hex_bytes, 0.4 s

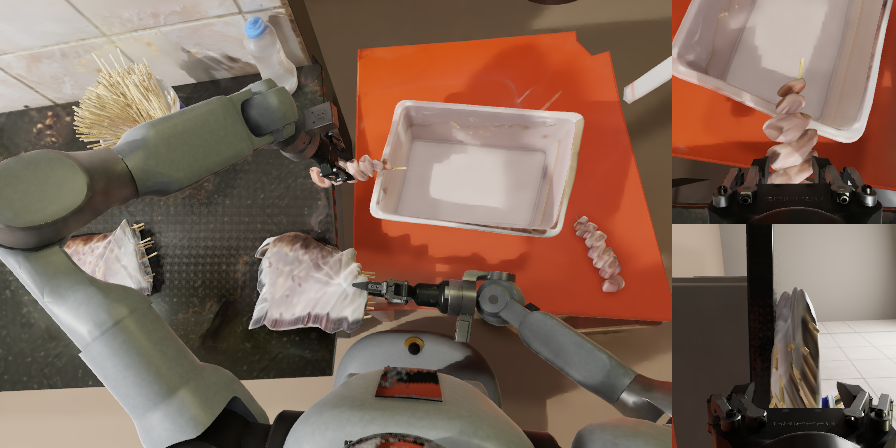R -120 950 114, -99 0 12, 0 -100 0, 82. L -123 883 363, 34 94 4, 12 0 -99, 43. Camera 973, -17 95 26, 98 17 0

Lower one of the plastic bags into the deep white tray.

7FB8109207FA8097FE95831D6D36938B780660AAEA
